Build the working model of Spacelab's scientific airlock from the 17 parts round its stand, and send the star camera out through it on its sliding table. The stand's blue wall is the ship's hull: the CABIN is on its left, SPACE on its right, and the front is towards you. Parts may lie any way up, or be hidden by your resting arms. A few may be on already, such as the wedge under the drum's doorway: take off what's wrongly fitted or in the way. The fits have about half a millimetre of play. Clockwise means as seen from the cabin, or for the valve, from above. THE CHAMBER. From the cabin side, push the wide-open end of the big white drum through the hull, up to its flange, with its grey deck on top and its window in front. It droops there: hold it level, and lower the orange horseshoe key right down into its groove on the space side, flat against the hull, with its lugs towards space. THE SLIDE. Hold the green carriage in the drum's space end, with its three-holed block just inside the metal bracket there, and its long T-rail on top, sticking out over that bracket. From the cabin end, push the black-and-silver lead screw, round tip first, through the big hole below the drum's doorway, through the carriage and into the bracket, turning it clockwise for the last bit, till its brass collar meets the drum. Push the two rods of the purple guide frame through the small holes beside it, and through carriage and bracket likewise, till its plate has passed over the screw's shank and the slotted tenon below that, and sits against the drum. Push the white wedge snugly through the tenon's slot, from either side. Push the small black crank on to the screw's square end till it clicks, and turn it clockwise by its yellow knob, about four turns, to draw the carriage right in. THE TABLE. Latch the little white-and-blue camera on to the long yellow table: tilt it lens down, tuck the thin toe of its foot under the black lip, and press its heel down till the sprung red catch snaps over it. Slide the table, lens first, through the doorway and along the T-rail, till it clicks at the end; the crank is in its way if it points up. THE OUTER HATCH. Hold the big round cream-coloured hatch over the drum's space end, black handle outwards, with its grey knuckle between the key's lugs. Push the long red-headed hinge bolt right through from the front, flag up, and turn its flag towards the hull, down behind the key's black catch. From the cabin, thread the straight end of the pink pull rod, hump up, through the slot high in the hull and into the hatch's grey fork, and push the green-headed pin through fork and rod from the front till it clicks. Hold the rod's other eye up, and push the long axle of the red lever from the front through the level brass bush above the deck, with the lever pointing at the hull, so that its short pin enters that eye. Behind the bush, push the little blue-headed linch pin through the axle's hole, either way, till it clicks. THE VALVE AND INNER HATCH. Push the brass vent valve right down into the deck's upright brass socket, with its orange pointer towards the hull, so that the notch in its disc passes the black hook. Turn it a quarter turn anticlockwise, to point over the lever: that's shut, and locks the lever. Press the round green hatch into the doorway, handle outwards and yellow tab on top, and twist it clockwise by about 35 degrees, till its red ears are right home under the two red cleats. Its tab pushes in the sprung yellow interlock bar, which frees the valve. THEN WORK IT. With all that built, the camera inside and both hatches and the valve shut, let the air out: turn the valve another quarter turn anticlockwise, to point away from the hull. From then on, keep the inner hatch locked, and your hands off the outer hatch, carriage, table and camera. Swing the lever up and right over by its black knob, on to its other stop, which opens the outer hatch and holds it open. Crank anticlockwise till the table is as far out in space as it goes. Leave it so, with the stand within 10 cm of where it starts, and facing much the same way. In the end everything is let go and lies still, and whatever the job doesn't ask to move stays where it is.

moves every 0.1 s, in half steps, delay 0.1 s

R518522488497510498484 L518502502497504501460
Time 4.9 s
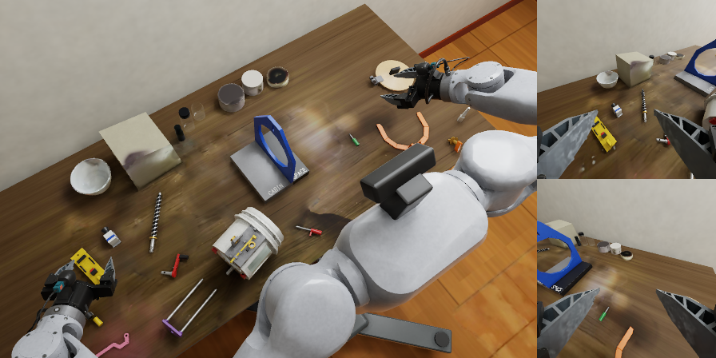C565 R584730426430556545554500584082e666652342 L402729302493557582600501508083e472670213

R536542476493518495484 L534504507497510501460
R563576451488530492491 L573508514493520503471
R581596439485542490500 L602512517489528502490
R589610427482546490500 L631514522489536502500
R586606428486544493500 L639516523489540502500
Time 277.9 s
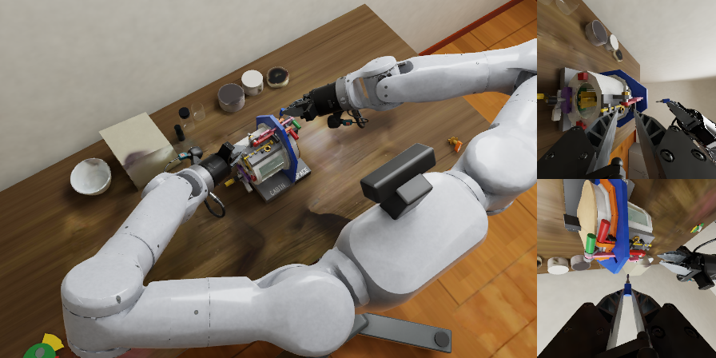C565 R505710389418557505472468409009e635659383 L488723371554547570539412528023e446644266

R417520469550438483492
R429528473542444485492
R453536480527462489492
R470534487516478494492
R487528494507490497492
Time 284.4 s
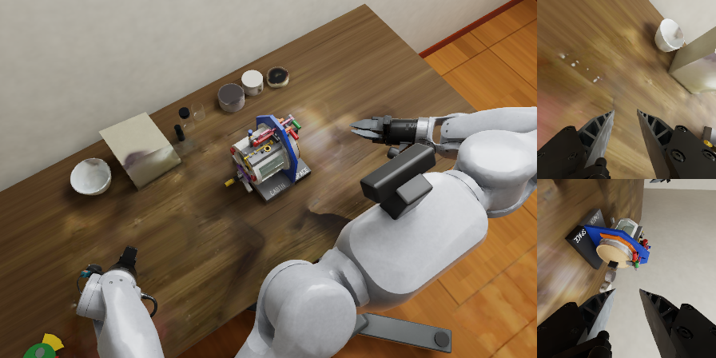C565 R561729389408526529474403503033e664652347 L409754298472588537529471591033e473676214

R619554507428544521500 L399540399485472521500e492488502
R610550505428544521500 L401542400483474522500e483482508
R605544506428546521500 L400542398481474524500
R602542507430548520500 L399542399484474523500
R600540506433550520500 L398540401484474523500
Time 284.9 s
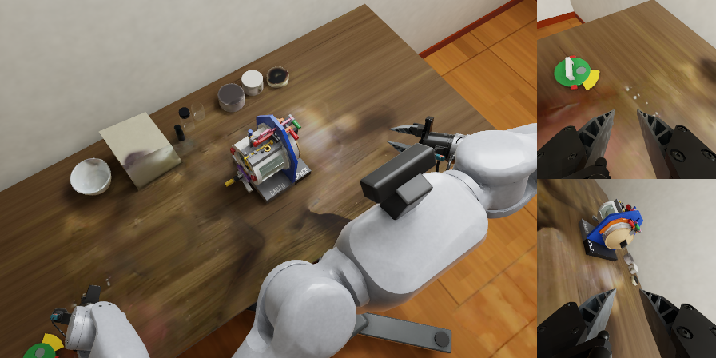C565 R588740391418533547510427568033e666647342 L383764272447583515510488599033e470676217

R598540506435552521500 L398536401483476525500
R596540508435554521500 L397534403485476526500
R596542508438556520500 L418528422488480521500
R595542510440558520500 L439520448494486515500
R595546510443562519500 L469508478499492509500
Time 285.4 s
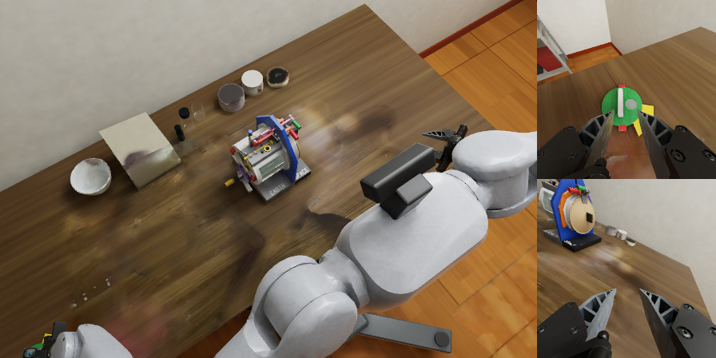C565 R613751394438551560561482577033e665643341 L361772250430572495493500600033e465680224

R596546512446564519500 L490502493
R599548512451566518500
R601548519454570517500e507504483
R601548519460572516500e508510481
R598542526468574515500
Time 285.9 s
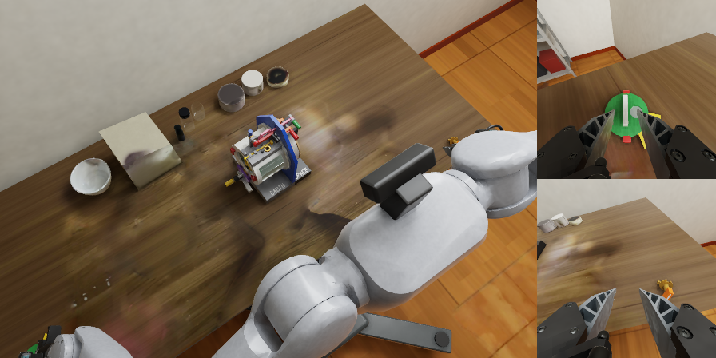C565 R640764397469572562595521523033e665642341 L360773250430571494491500600033e465683226

R571534517479554510500
R545520516488534506500
R519510511493516503500
R504502508
R499500504
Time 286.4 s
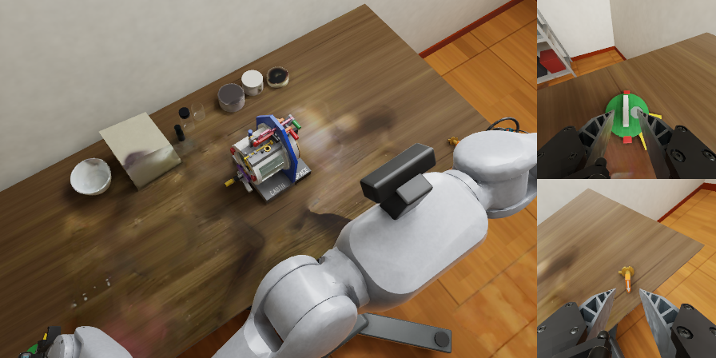C565 R651770399483578560596527492033e666644340 L360773249429571494491500600033e465683226

hold
R499500504
R499498504
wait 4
R499504504500500500492 L497504501500502500492
R498508506501498498492 L494506501503502499492
R497512508501496498495 L493512500
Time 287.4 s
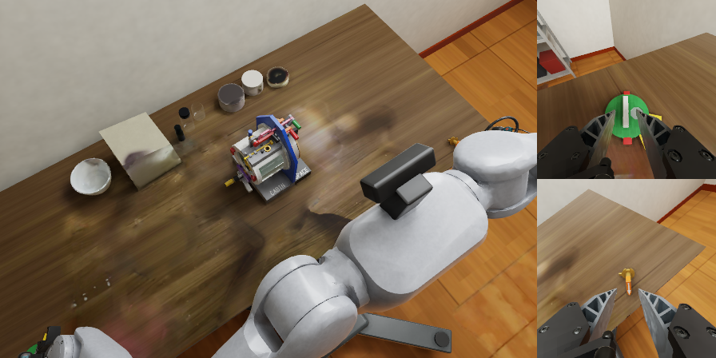C565 R651770400483578560596527493026e665645341 L359773249429571495491499600026e465684227

R496516509499494497500 L488514499504500501500
R497516512499494497500 L490516500506500502500
R495516511501494496500 L488516499
R495516511501494496500 L488514499504500501500
R495518511 L487514501506500502500
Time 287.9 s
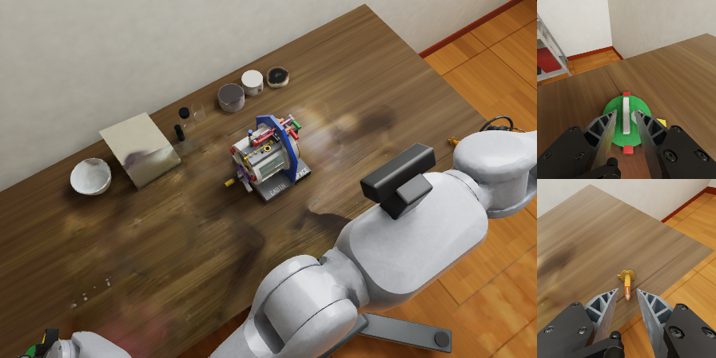C565 R650774403482578560597524497026e665648345 L356777249429570498492495600026e465688230

R498514511501496498500 L491512499
R497512508 L494510501504500501500
R497506505501498498474 L496504502503500499474
R497502501500498500474 L498502499501498498474
R498500499500498500488 L500500500500500500488
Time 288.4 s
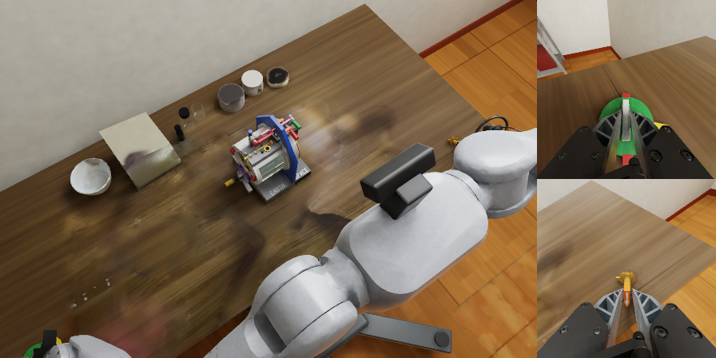C565 R650776405482578560597523499008e664650348 L354779249428570499492493599009e465691232

R498500499500500500493 L500502500500500500491
R500500500500500500493 L500502500500500500491
R500500500500500500493 L502502501500500500491
R500496500 L502496501
R500492500 L502492501
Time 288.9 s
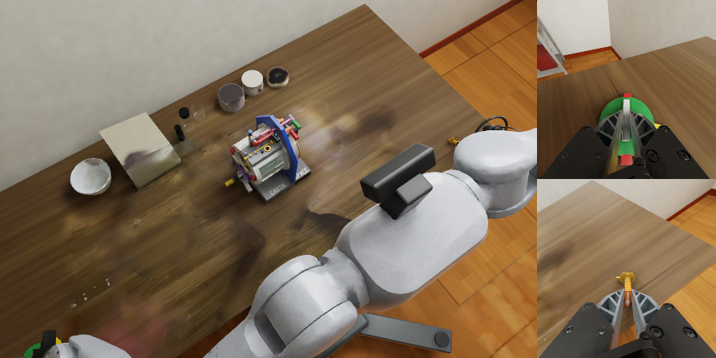C565 R649776405482578560597523500008e664650347 L355779249428569499492493599009e465691232

R501486498 L500486500
R505482496 L498480499
R504488498 L496484499
R504496498 L496492499
L498496499
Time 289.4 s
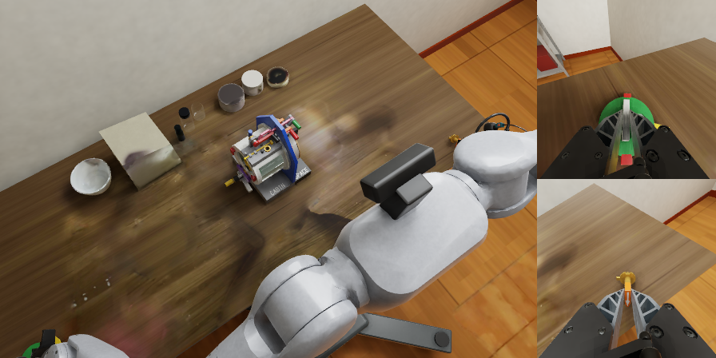C565 R649773405482578560597523500008e665648345 L355776249428570499492493599009e465689231

R504500498 L497496501
R504500498 L497496501
L497496501
hold
hold
hold
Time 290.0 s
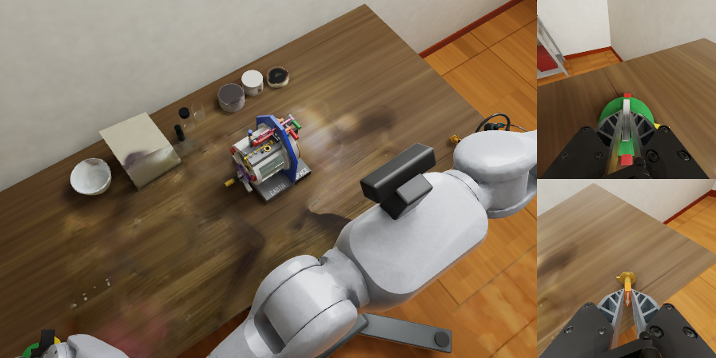C565 R649773405482578560597523500008e665647345 L355776249428569499492493599009e465687229

hold
R479494495496490492493 L513496509502502497491
R461486490492482487493 L526492518505504493491
R416468484487466477493 L556482538509508487491
R390456476482452466493 L581476555515512481491
R365444480482444470493 L602470570517516475491
R364442482483444471493 L617470573516518472491
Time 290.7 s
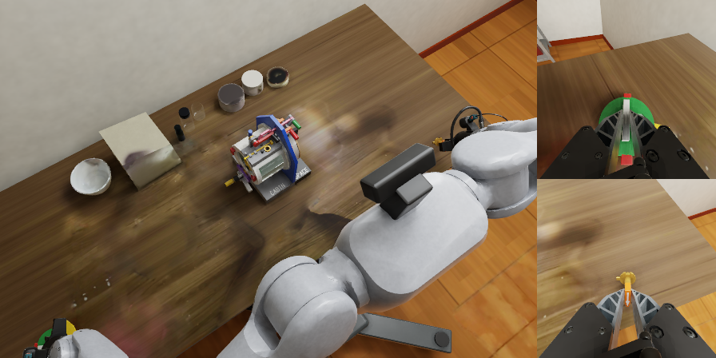C565 R628766399485590541595501532008e664642344 L370771261438578512496481598009e468679221

R361438487485444475493 L623468575519518472491
R355438488485444480493 L627470570523516470491
R354436490486444481493 L625468569525514467491
R351432490489446485493 L622466569525514467491
R348430488491448489493 L621466571527514465491
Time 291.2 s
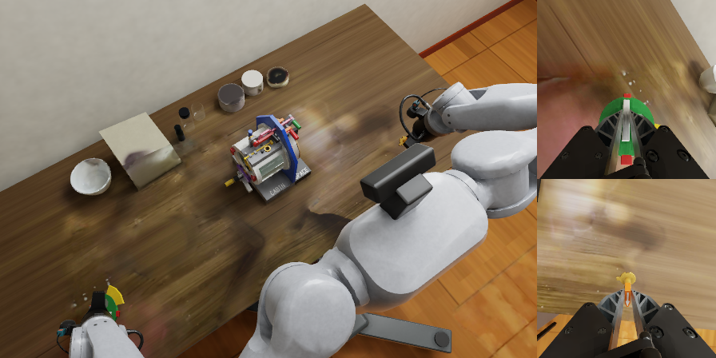C565 R597751395493598520567489573008e661646352 L402762281467587537503461592009e477673211

R350432485491448489493 L622468569527514465491
R382448485501462503493 L618466572527514465491
R438476481498478506493 L569482540516508480491e506492495
R461484476498484503493 L518496510e499490497
R467494477488486489493e440434563 L501502496
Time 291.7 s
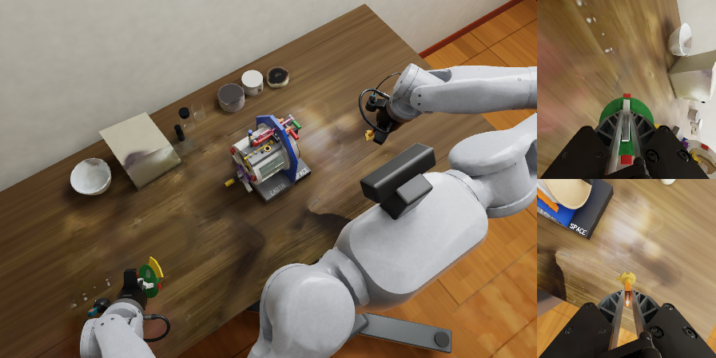C565 R573738393488597519544488589008e654651365 L424756294490584554500446584009e482674208

R486504488486492481493e428412569
R438484477484472474493e344334607 L551486532510506485491
R374462450482448473493e273298623 L599474568522510471491
R311444421480424472493e213294621 L618470583525514467491
R263442386480408472493e177324599 L619472581524514468491
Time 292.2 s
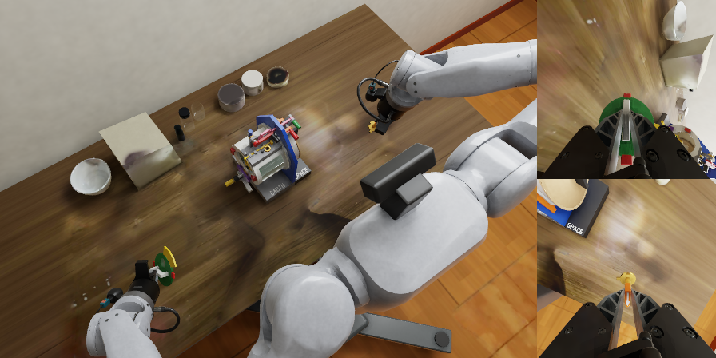C565 R571729397497599516538486591008e637632370 L440752305506577564494436577009e480673208

R251448361479404474493e182372556 L618470586525514471491
R277456366484408474493e217420512 L621470585524514473491e469490517
R318458402493420475493e267450471 L619472584523514474491e456486525
R352470461503434478493 L623476579520516475491
R364476494506440477493 L624476578520516475491
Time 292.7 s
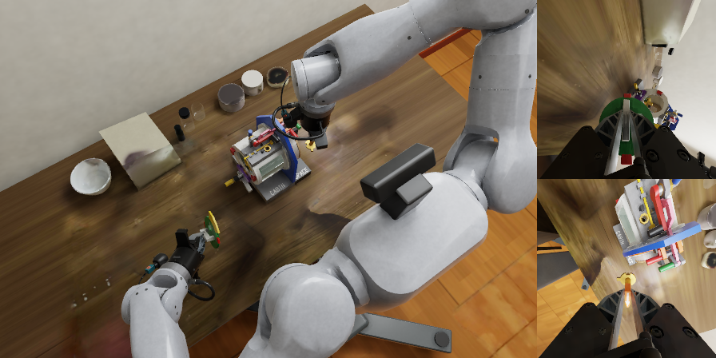C565 R523717375510599508468495595008e583610374 L470744327531556576485423563009e473672213

R378492508505450479493e344504420 L614476571517516478491
R391506517504456481493e356510406 L603480561515514481491
R436520522508474488493 L573486543512510486491
R470532511505490496493 L547488527508508491491
R495532504e475514487 L520492516505504496491
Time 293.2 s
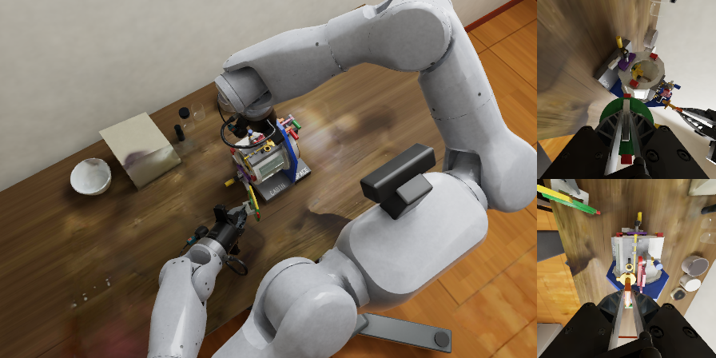C565 R502719378518597515441499581008e555612361 L492740341546541579479419555009e464673222

R499522502e481504485 L505496506
R501508503
hold
hold
hold
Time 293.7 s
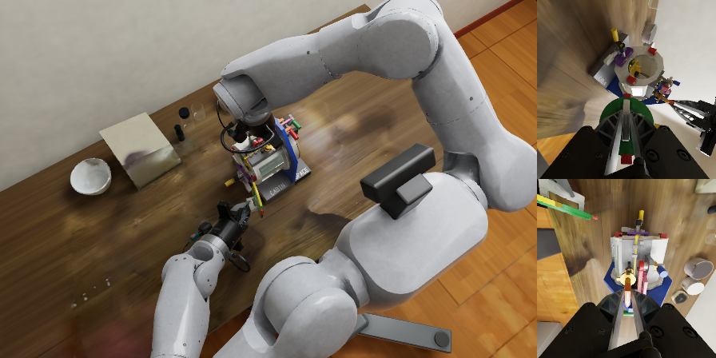C565 R502722378519597515441499580008e552614359 L492739342547540579479419554009e464675222

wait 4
R498500499499500497493
R497502498501500496493
R494504498503498495493
R498506496502500494493
R499506497
R501506498
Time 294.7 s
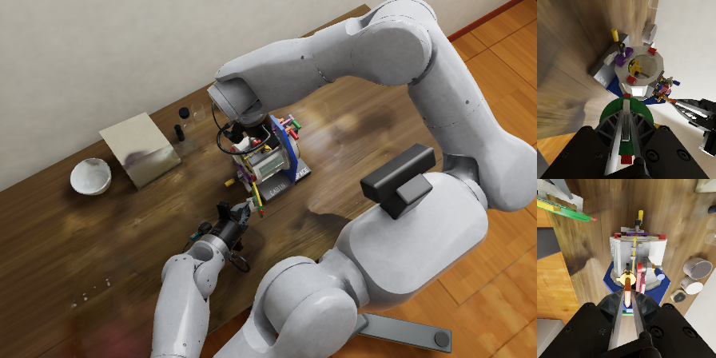C565 R500722378521596516440500580008e550615358 L492739342547540579479418554009e465676222

R503506499
R503506499
R503508499
R503508499
R503510499e493502493
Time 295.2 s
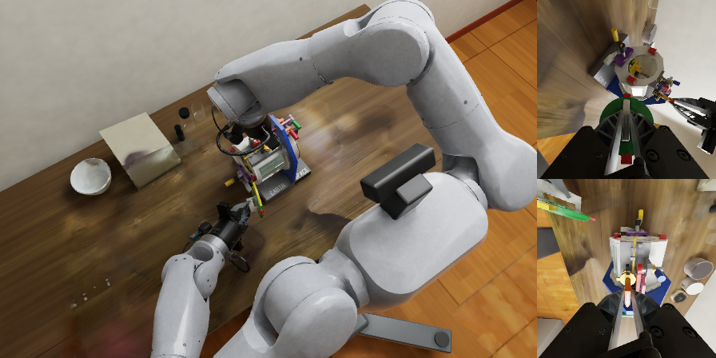C565 R500723378521596516440500580008e549616358 L492739342547540579479418554009e465676222

R503510499e493504493
R500508500
R501508498
R501510498
R501510498
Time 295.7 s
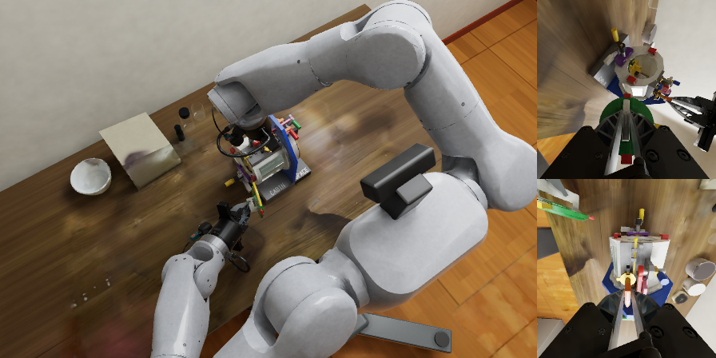C565 R501725377522596516440500580008e549616357 L492739342547540579479419554009e465676222

R503510499
R503510499
R501508498
R501506498
R503504499
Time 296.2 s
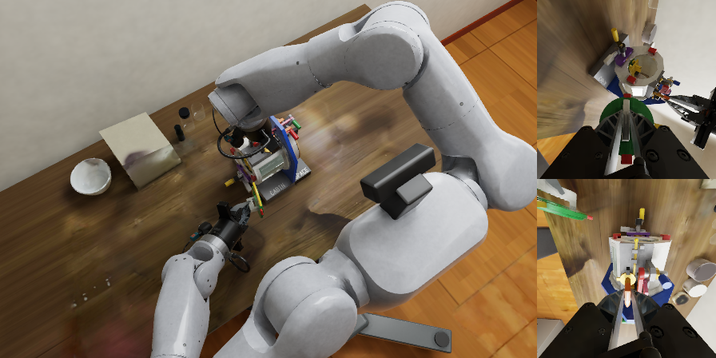C565 R501726377522596516440500580008e548617358 L492739342547540579479419554009e465676222

hold
hold
hold
R501504498
R501506498
R501504498
R500500500
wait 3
R500500500500472500507
R500500500500444500500
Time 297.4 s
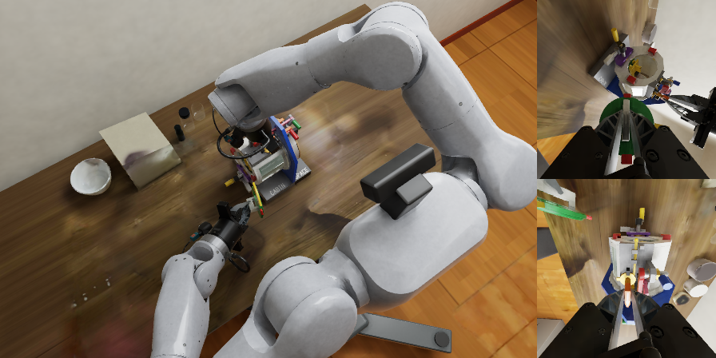C565 R501727378521596517435500576008e549617357 L492739342547540579479419554009e465676222

R500500500500434500500
R500500500500434500500
R500500500502436501500e523480506
R500500500501436503500e525482510
R500500500499436502500
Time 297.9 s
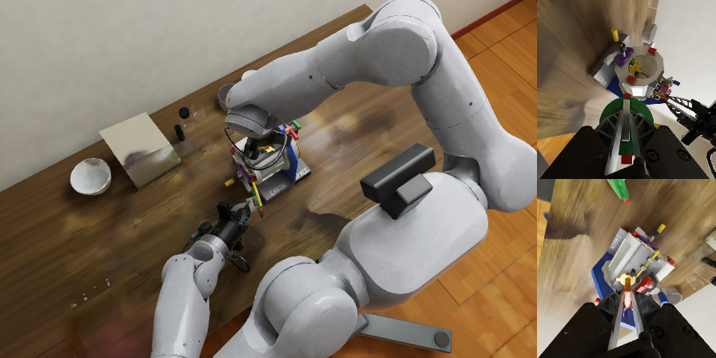C565 R501727377507596527403500524008e552612356 L492739342547540579479419554009e465676222

R500500500499436502500
R500500500499436502500
R500500500499436502500
R500498500500438500500
R498498499499438502500
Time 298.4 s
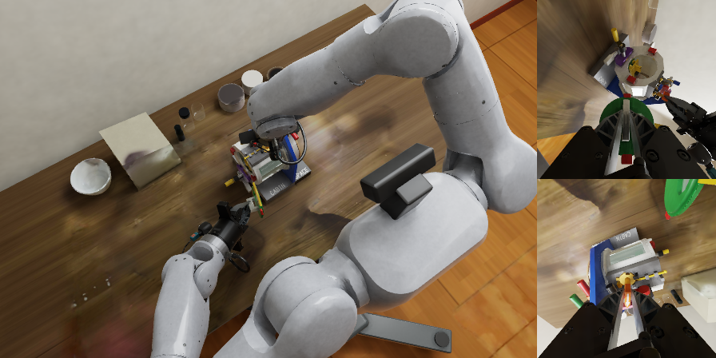C565 R500727378491596526407501463008e557607356 L492739342547540579479419554009e465676222

R499498497499452502500
R501498498499470502500
R501498498499486502500
R499498497
R499500497
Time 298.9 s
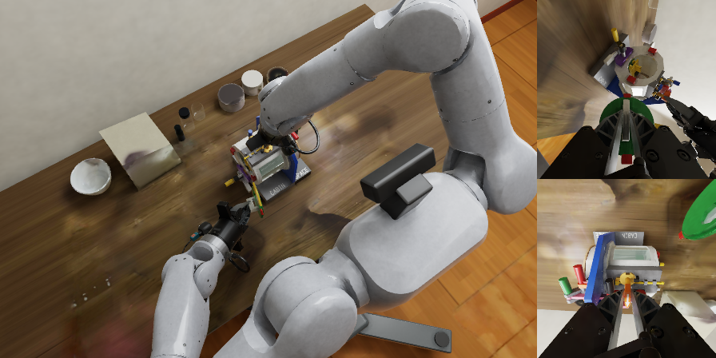C565 R500727378484596522419500441008e560605356 L492739342547540579479419554009e465676222

hold
hold
R498498499500500500514
R498500499500500500511
R498500499500500500506
hold
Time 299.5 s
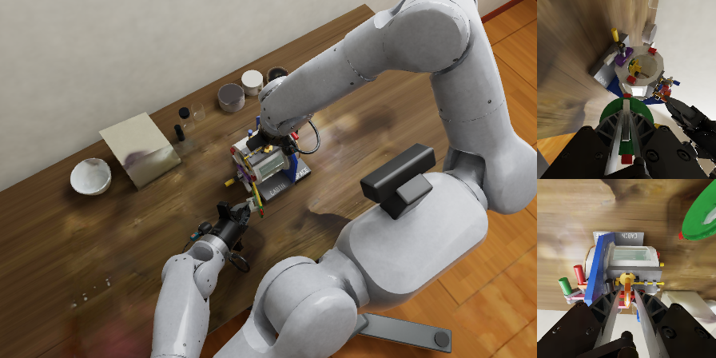C565 R500727377484596522419500441019e560605357 L492739342547540579479419554009e465677223

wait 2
L488508518500494500491
L473516535497488501491
L446524572500478500491
L427532600502472501491
L429532607503472499491
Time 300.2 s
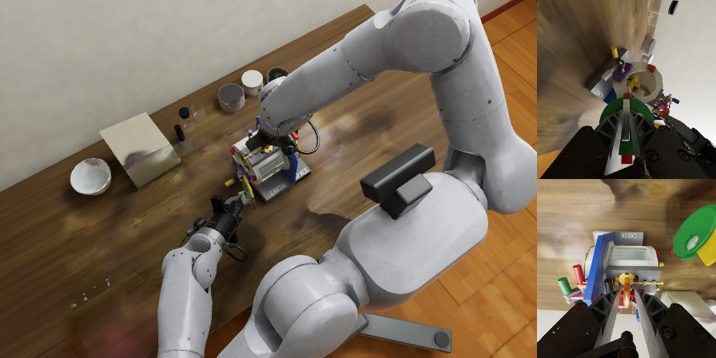C565 R500727377484596522419500441019e560605356 L482746354535542583472420553009e469689227

L440524602503474499491
L475516575503482499491
L507508551503492499491
L517506529
L515502517
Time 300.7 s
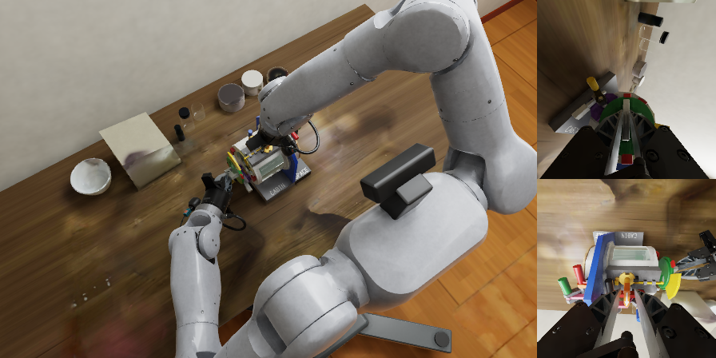C565 R500727377484596522419500441019e560605356 L477751370524541588465419547009e474705237

L507500507
hold
hold
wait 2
L501496503
L502496504500498500491
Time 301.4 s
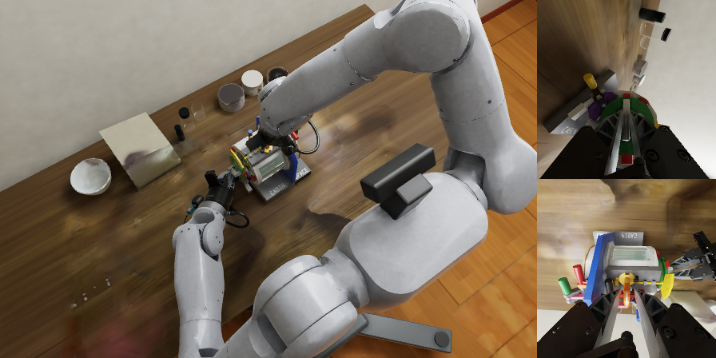C565 R500727377484596522419500441019e560605356 L478751371524541588465419547009e474706238

L504496505
L507496505501498498491
L508498503
L508500503
L505500503
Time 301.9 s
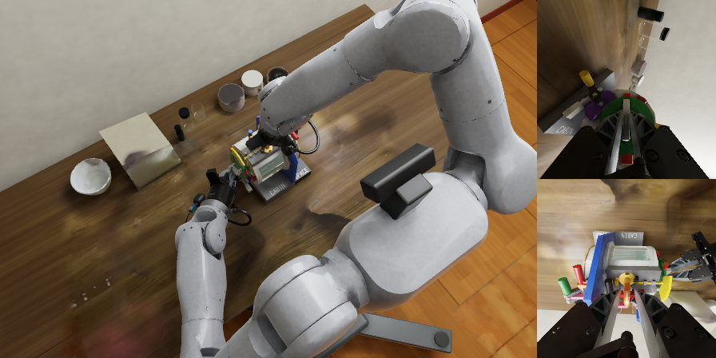C565 R500727377484596522419500441019e560605356 L479750372523541588464419547009e475707239

L505500503
L505500503
L505500503
L505500503
L507500505
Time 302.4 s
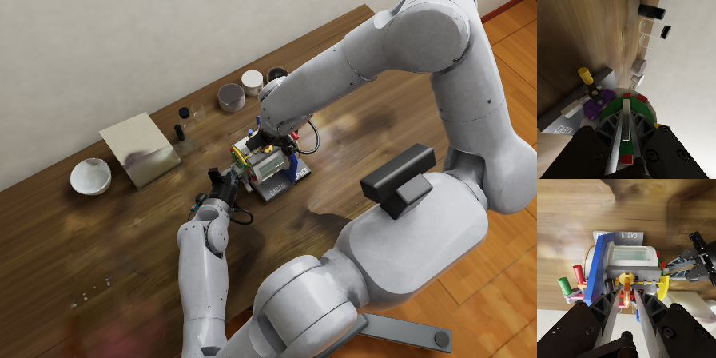C565 R500727377484596522419500441019e560605356 L480750373523541588464419546009e475707239

L508500506
L510498507
L500500500
L500500500
hold
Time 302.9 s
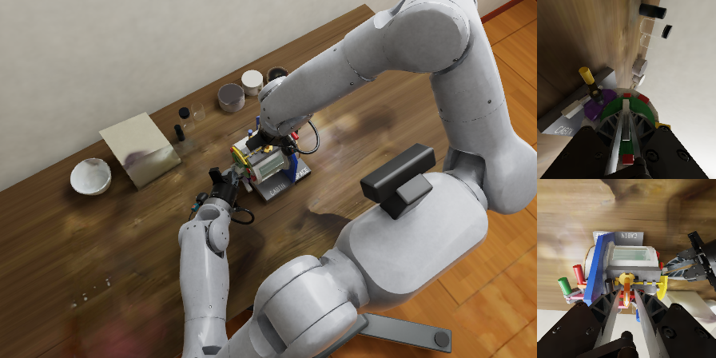C565 R500727377484596522419500441019e560605356 L480751373523541588464419547009e476708239

hold
hold
L498498499501500503492
L498496496504502505491
L499496497
hold
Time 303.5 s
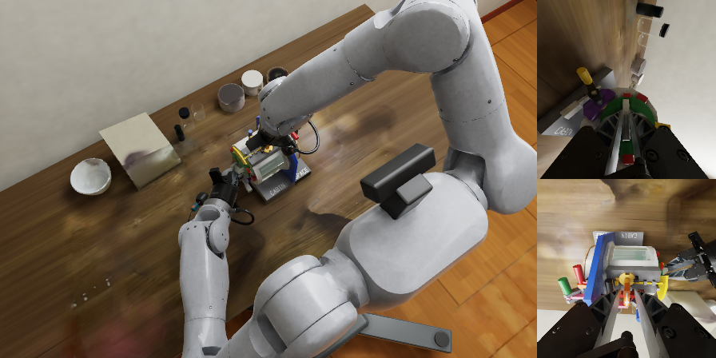C565 R500727377484596522419500441019e560605356 L481750373523540589466418546009e476707239

L500502500
L502502501
L503502502
L507500505
L507500505
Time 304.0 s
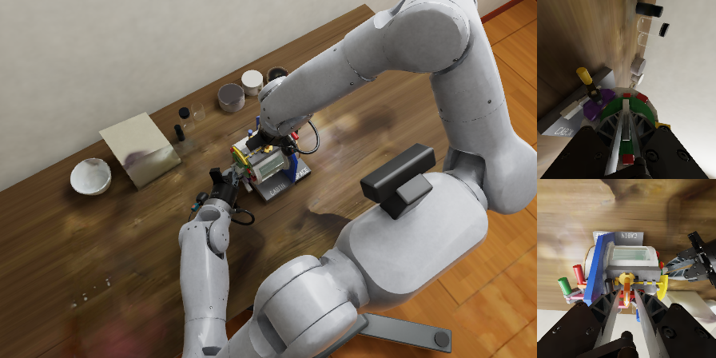C565 R500727377484596522419500441019e560605356 L481750373522540589466418546009e476708239

L508500506
L508498506
L508498506
L509498504
L509496504
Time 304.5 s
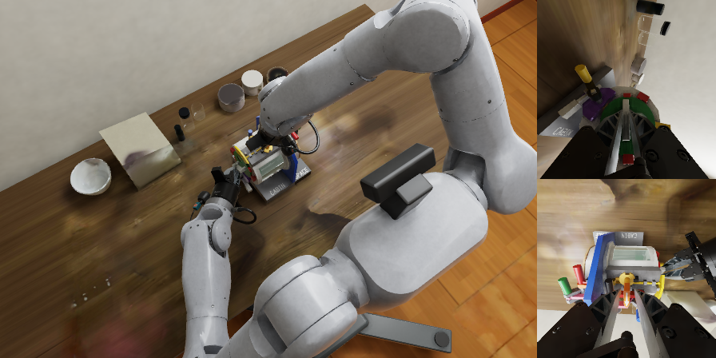C565 R500727377484596522419500441019e560605356 L482751374522540589467418546009e476708240

L508496503
L508496503
L508496503
L508496503
L508496503
L508496503
L508496503
L508496503
L509496501
L510496500
L509496501
L508498503
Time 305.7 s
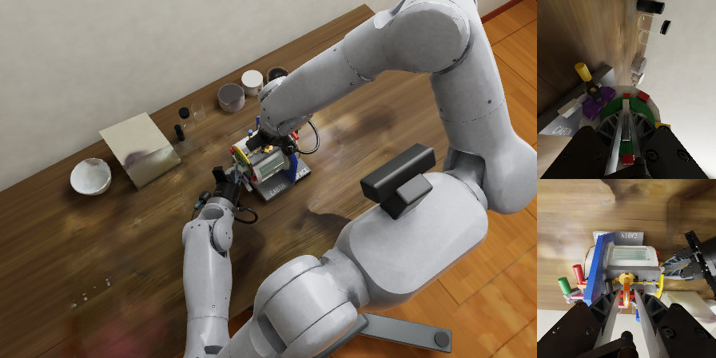C565 R500727377484596522419500441019e560605356 L482750374522540589466418546009e477708239

L506498502
L506498502
L507498500
L507498500
L506498502
L506498502
L507498500
L507498500
L506496502508500506491
L506496502517500514491
L506496502521500515491
L506496502523500513491
L506496502523500513491
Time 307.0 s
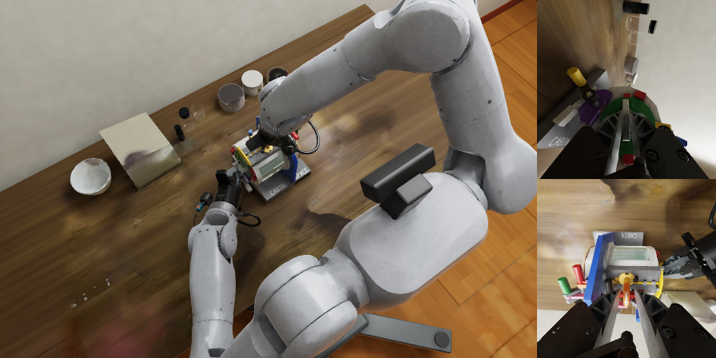C565 R500727377484596522419500441019e560605356 L482750374517530594476409534009e479710238

L506496502523502513491
L506496502523502513491
L506496502523502513491
L507496500523500513491
L506496502521500515491
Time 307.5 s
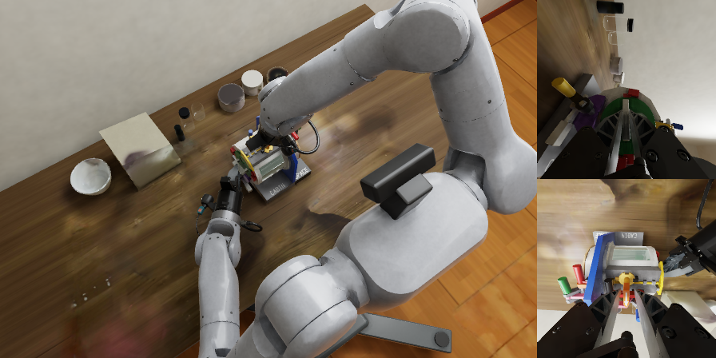C565 R500727377484596522419500441019e560605356 L482750374514513598490402515009e482712239

L506496502518502510491
L506496502513502506491
L506496502510502507491
L506496502510502507491
L506496502511502505491
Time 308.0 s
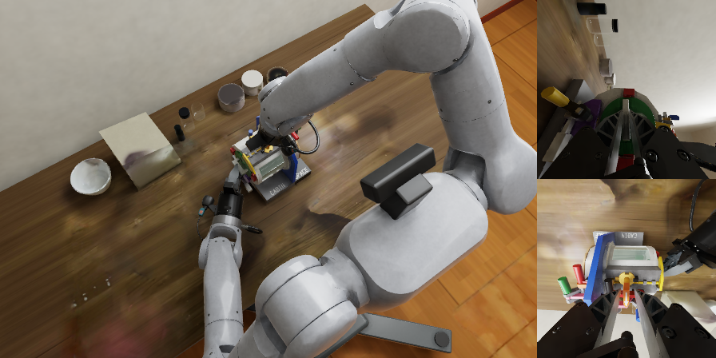C565 R500727377484596522419500441019e560605356 L482749374514503599499400503009e484714241

L507496500511502505491
L507496500509500504491
L506496502508500503491
L500500500500500500491
L500500500500500500491
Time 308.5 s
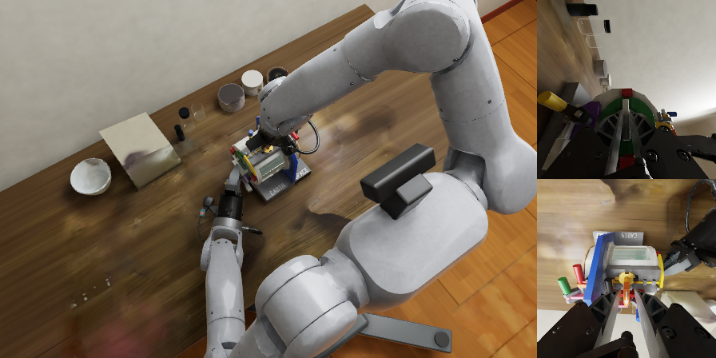C565 R500727377484596522419500441019e560605356 L482750374513498599502400498009e485715242

hold
hold
hold
hold
L502498501500500500514
L500498500500500500513
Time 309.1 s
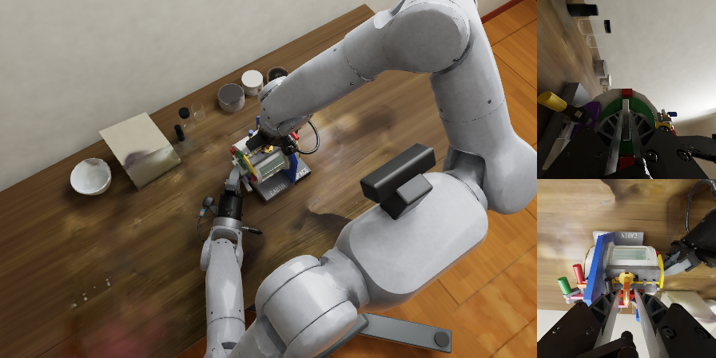C565 R500727377484596522419500441019e560605356 L482749374513498599502400498011e485715242

L500500500500500500510
L498504499
L498504499
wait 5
L498500492
L497500483
L494500469
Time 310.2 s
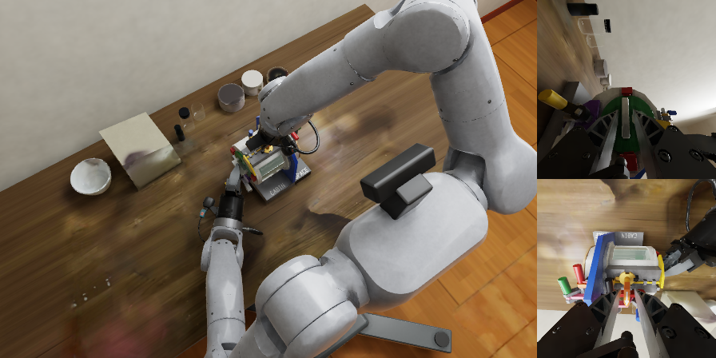C565 R500727377484596522419500441019e560605356 L482750373513498599502400498021e485714240

L494498459
L494498452
L494494452
L502466433490490493500
L507438415482482488500
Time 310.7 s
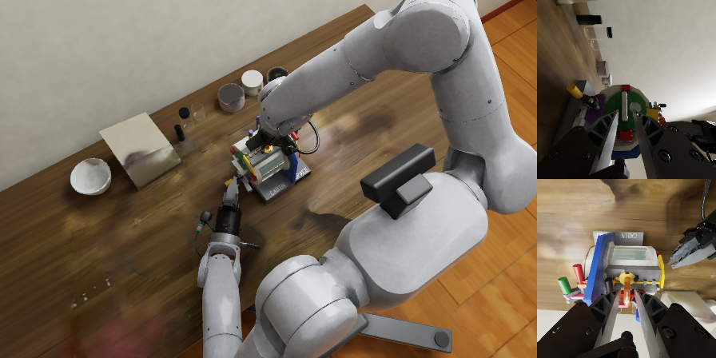C565 R500727377484596522419500441019e560605356 L480747360509501600500400501021e484707230

L520434421485488487500
L519448438486490488500
L511472466492494494500
L510490490
hold
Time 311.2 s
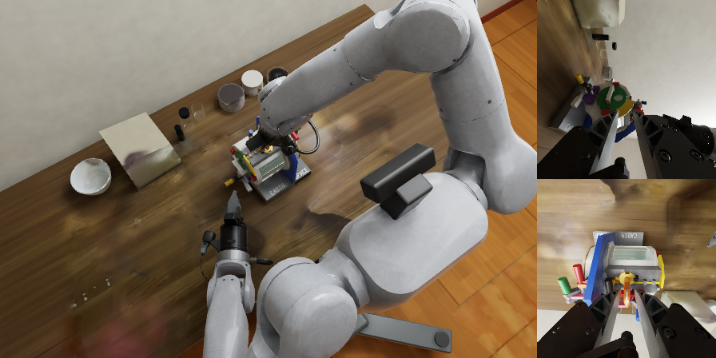C565 R500727377484596522419500441019e560605356 L483737348501510599492401510021e483692216

hold
hold
R500500500500500500495
R500500500500500500495
R500500500500500500494
R500500500500500500494
